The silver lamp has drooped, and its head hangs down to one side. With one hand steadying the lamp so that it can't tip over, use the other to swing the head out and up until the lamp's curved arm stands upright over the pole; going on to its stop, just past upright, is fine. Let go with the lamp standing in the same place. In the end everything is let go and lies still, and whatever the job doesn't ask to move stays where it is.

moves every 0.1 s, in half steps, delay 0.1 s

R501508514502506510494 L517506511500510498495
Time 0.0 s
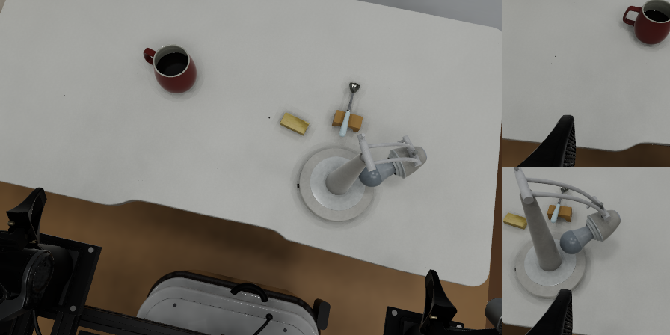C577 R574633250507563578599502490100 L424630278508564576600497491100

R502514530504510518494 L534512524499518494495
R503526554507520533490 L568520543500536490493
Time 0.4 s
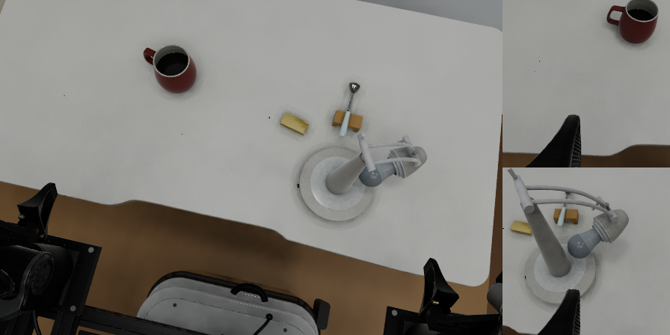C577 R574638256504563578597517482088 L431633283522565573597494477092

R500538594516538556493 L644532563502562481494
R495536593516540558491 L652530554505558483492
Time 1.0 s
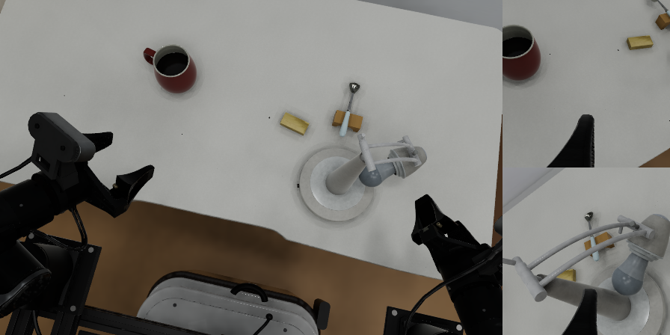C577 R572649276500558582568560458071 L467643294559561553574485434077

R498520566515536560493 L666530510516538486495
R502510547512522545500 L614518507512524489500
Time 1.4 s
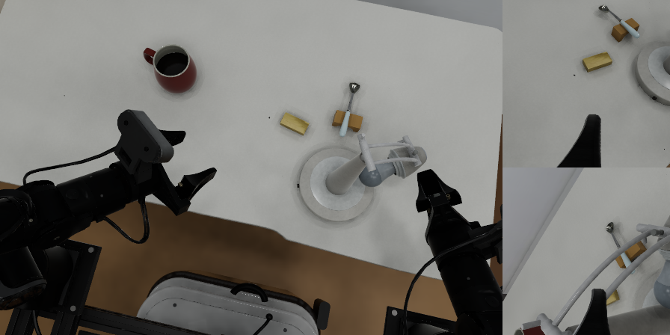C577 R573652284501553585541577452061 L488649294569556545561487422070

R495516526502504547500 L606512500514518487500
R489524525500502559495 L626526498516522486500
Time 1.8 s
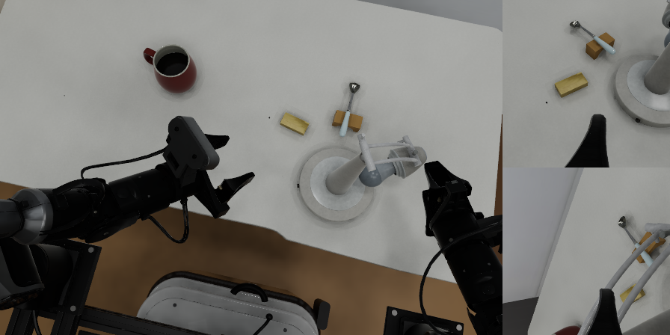C577 R574656288491552585515585450054 L506656294576551540551489415068

R495516513505506571500 L667544487526528480500
R495512507504504565500 L647540487524526480500
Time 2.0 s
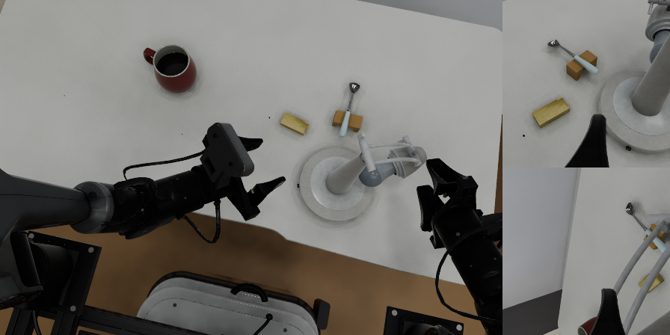C577 R574658290484549586496586450054 L519661293581545537544493411068

R495510503504502556500 L626534486521522481500
R497506503504500540500 L592524489516516486500
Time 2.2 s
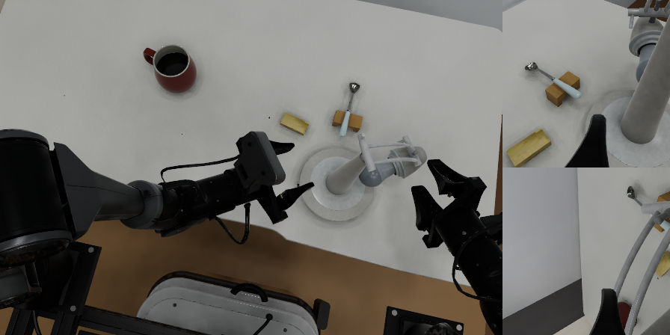C577 R573660289477546586481584449054 L530665293585540534538496408068

R499502504506500529500 L567516490512512489500
R501498506505498515500 L539506492509508492500
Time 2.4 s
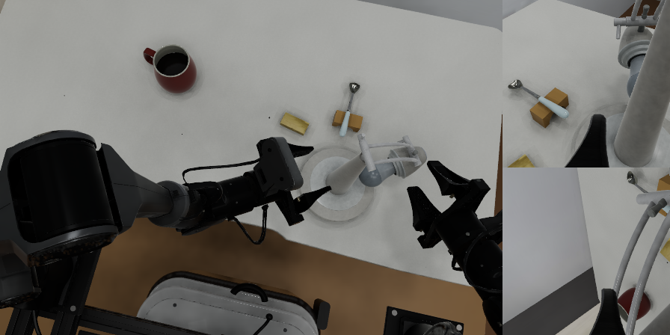C577 R573661289473544586472582450054 L536667292587537532535498406068

R501496504504498507500 L521498493505506495500
R501494504 L513494493503504495500
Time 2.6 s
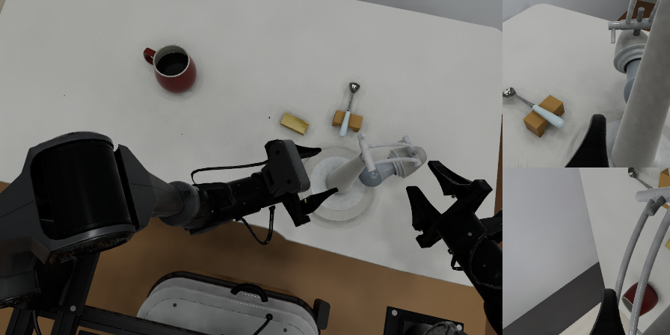C577 R573660290472542586471582450054 L537668292588536531534499406068

R501496504 L509492496
R503496503 L509494496
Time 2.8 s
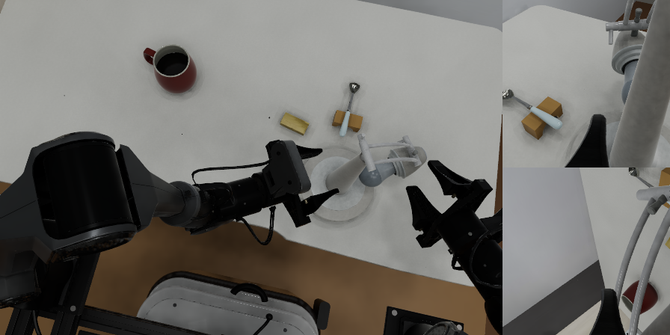C577 R573660290472542586471582450054 L537668292588535531534499406068

R503496503 L507494496
R500496502 L507496496
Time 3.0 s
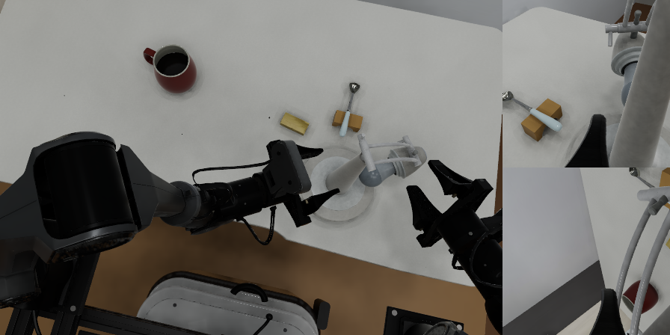C577 R573660290472542586471582450054 L538668292589535531533499406068

L503496497
hold
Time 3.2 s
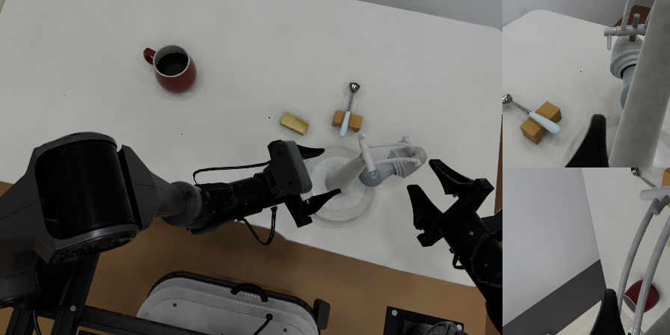C577 R573660290471542586471582451054 L538667291589534531533499406068

hold
hold
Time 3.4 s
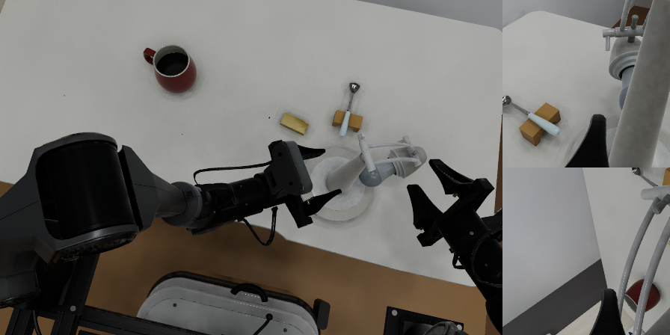C577 R573660290471541586470582451054 L538667291589534531533499406068

R494514522498504500500 L522508506
R487528546494508501500 L543514509
R484538569492512500500 L563524515500502502500
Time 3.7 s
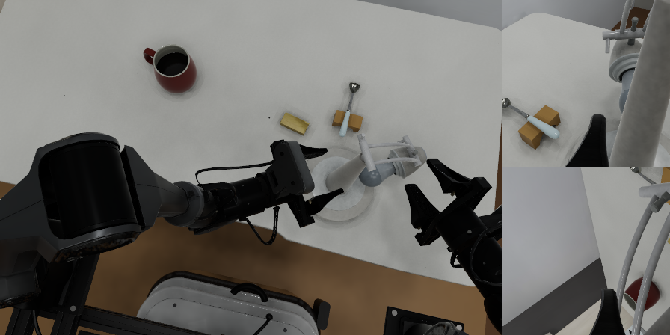C577 R571662292470543585469580449054 L542667292590532531533499405068

R488542580491516498500 L569532518
R493538571491514498500 L559532516499502506500
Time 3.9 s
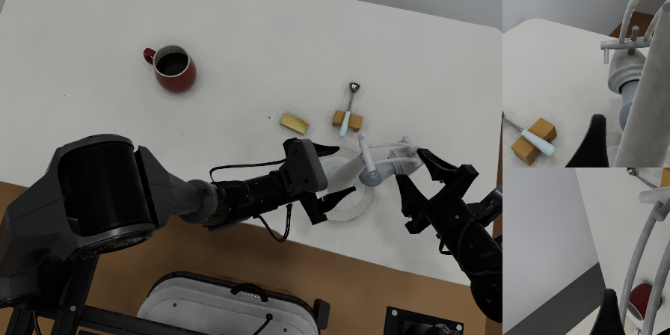C577 R569665299473545585467579448054 L548669293590532530532499405068

R495532554493512497500 L544528513497502507500
R498522529493508497500 L524520507
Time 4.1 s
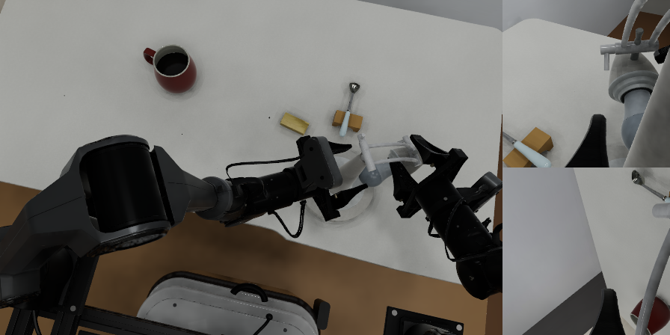C577 R569668304476546586466579449054 L552671294590533530531500405068

R498516511494506499500 L509514506
R500510502494502499475 L501510506498498502460
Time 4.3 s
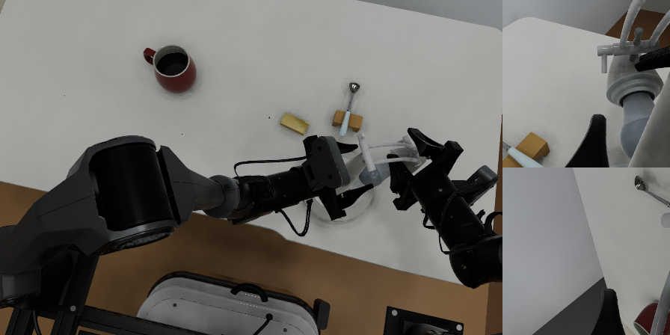C577 R569669306478546586465578449054 L554672294590533529531500405068

R500508500496502499475 L497508505498498502460
R500508498496500499475 L497506505498498502466
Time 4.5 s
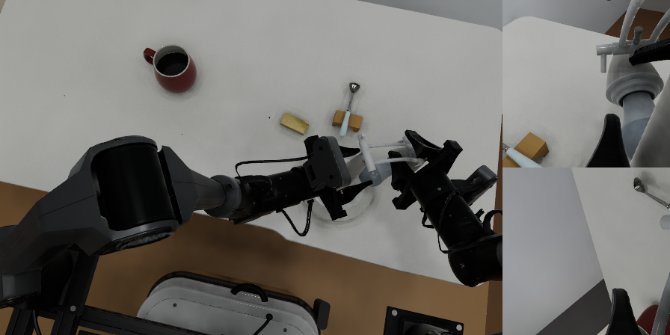C577 R569669306478547586465578448030 L554673295590533529531500405035

R500506498498500498486 L499504504498498502485
R500506500498500498489 L500504500498500502490
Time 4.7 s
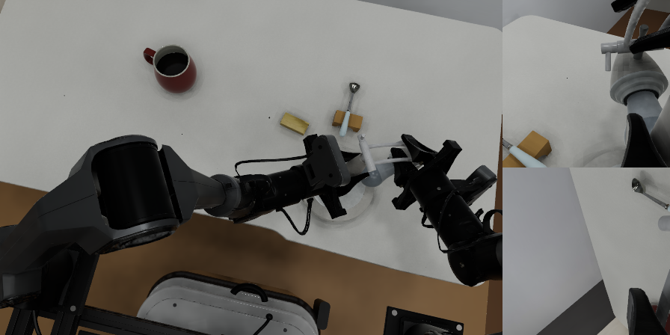C577 R569670306478548585464577447020 L554673295590533529531500405030

R500502502500500498493 L500504500498500502490
R507494503504500491492 L500504500498500502490
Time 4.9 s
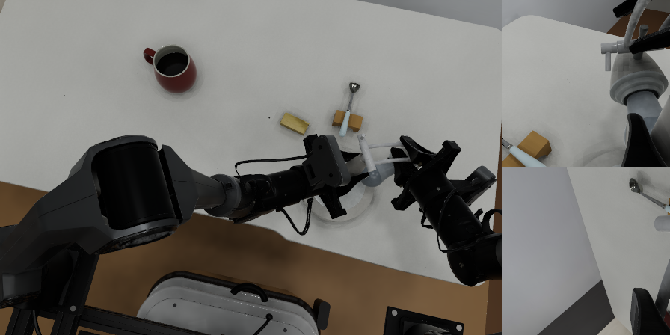C577 R569670306478548585463577447020 L554673295589533530531500405030

R511484504508498482493
R518468506516496470490
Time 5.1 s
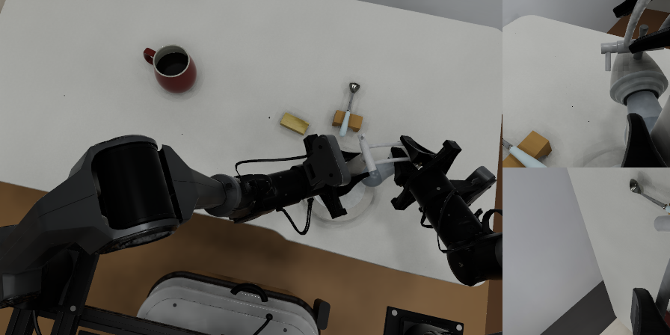C577 R569670306479548585464577448020 L554673295589534530532500405030

R524452507523494456490
R524436509530490447490 L498504498
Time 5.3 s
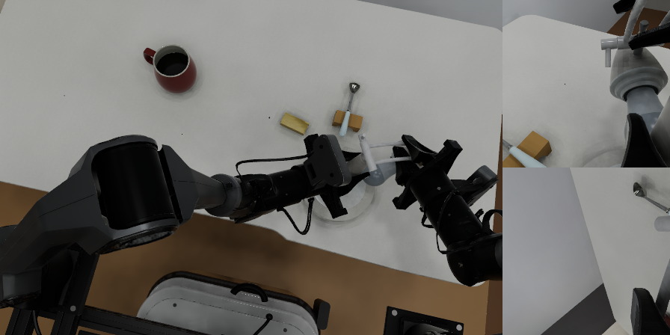C577 R570668306482547587468580450019 L554673295589534529531500405030

R522424510534488440490 L496502499
R516418507535486433490 L496504499
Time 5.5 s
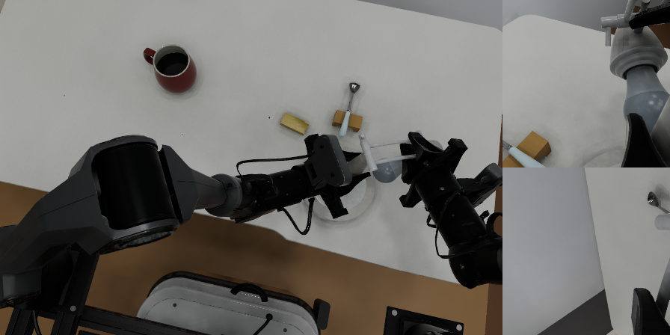C577 R572664307486543589478586455018 L554673295589534529531500405030

R509414506536484431490 L496502501
R501412506536482429490 L496502501
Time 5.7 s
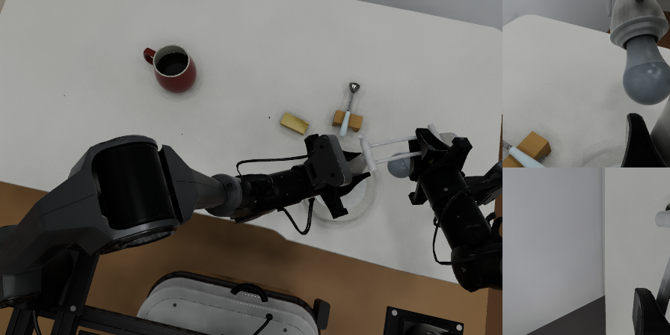C577 R574659307490539592491591461017 L554673295589534529531500405030

R493412504536482427490 L496502499
R484412501537482423490 L496502499
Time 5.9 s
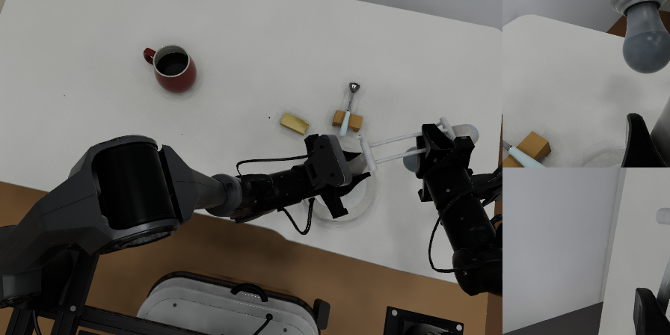C577 R575653307492534594504594467016 L554673295589534529531500405030

R480412500536480421490 L498502500
R469414498536478421490 L498502500
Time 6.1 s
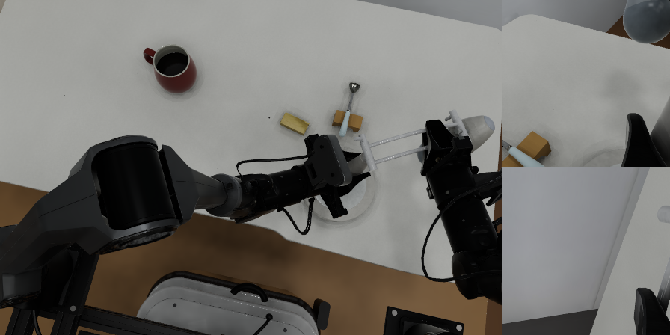C577 R574648307495528596520594473015 L554673295589534529531500405030

R462416496536478419490
R454422493534478417490
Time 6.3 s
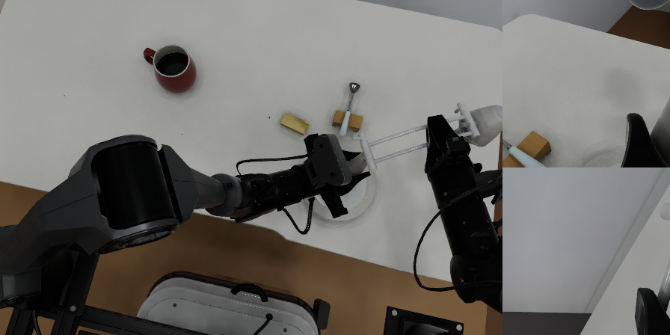C577 R573643307494522597536591482014 L554673296589534530532499405030

R449428490534478417490 L498502498
R442432488534476417490 L498504498
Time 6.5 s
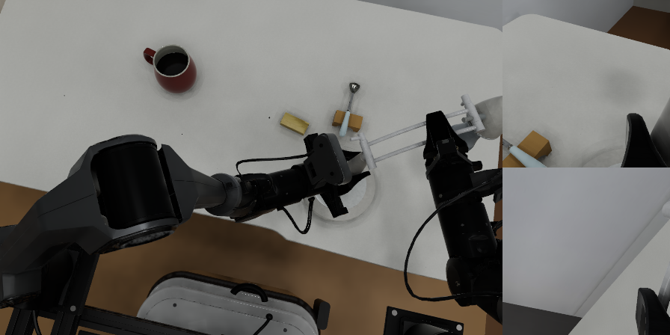C577 R571639307495517598550585488014 L554673296589534530532499405030

R434434487533476415490 L500502498
R425440485532474411490
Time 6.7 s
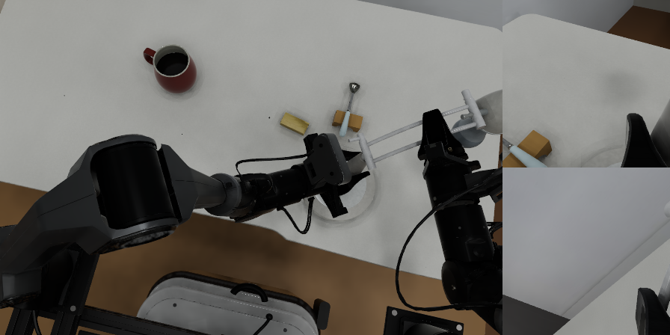C577 R568635307494513599564577494014 L554672296589534530532499405030

R421446482532474411490 L499502496
R416454479530472412490 L501502496
